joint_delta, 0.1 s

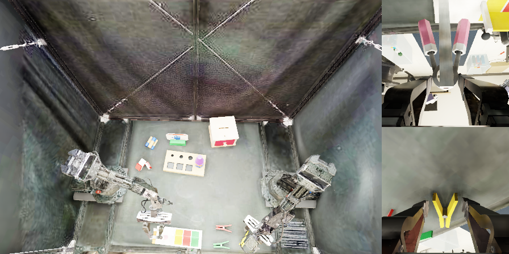R joints 55 -4 57 -13 16 21, -229 -290 23, -25 25 -94, -70 -72 0, 48. L joints -15 0 33 -57 57 -71, -248 172 149, -73 0 -68, -4 -100 3, 38. Camera -231 -4 1239, 44 2 -90, 3 -100 -1

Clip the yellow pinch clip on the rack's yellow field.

R498519499489488514501 L500500500500500500462
